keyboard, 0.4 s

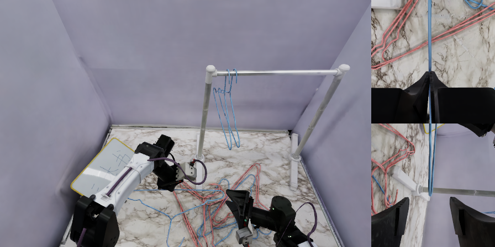R 173 732 300, -91 20 37, -12 -97 23, 63. L -46 742 349, 51 85 -9, -2 -9 -100, 3. Camera 896, 1 72 69, 100 -1 0

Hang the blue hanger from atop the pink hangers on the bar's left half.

R> a15 f2 w3 q4 j1 L> a1 e3 l1 x3
